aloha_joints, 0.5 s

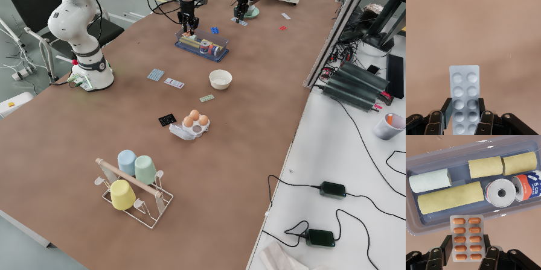R joints 18 11 42 -130 -16 139 -5, 273 -70 133, 6 0 -100, 97 -24 5, 48. L joints -11 11 -18 -136 7 146 -20, 445 283 92, 0 -1 -100, -22 -97 1, 40. Camera 884 -1138 848, -24 54 -81, 89 46 4
[-0.186, 0.184, -0.318, -2.374, 0.116, 2.553, -0.355, 0.45, 0.315, 0.197, 0.725, -2.265, -0.277, 2.419, -0.084, 0.54]

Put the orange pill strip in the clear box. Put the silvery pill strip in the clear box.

[-0.219, 0.130, -0.342, -2.363, 0.082, 2.481, -0.460, 0.00, 0.452, 0.520, 0.647, -1.952, -0.436, 2.331, -0.180, 0.09]
